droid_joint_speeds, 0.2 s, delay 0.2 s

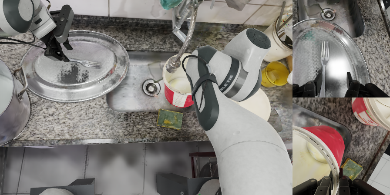R joints -69 -37 79 -143 47 117 43, 405 -208 295, -11 7 -99, -92 -39 7, 13. L joints 48 27 -47 -113 -1 119 101, 550 275 284, -20 -35 -91, -97 17 15, 50. Camera 181 123 1084, 24 -16 -96, -4 -99 16

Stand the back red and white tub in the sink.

[-0.27, 0.08, 0.50, -0.06, 0.42, 0.33, 0.06, 1.00, 0.00, 0.00, 0.00, 0.00, 0.00, 0.00, 0.00, 0.44]
